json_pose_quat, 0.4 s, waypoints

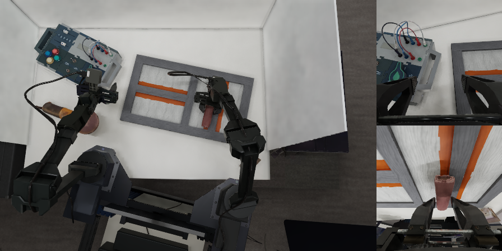R 342 -111 58, -34 1 -94, -2 -100 -1, 38. L 335 323 199, 71 5 -70, -1 -100 -8, 67. Camera 85 -73 1202, 15 3 -99, 22 -98 0
{"right": {"position": [0.342, -0.111, 0.058], "rotation": [0.005, -0.985, 0.008, 0.174], "gripper": 0.038}, "left": {"position": [0.335, 0.323, 0.199], "rotation": [0.035, -0.923, 0.017, -0.384], "gripper": 0.067}}

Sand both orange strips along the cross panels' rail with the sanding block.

{"right": {"position": [0.336, -0.094, 0.052], "rotation": [0.002, -0.985, 0.001, 0.173], "gripper": 0.000}, "left": {"position": [0.335, 0.324, 0.199], "rotation": [0.035, -0.922, 0.017, -0.384]}}
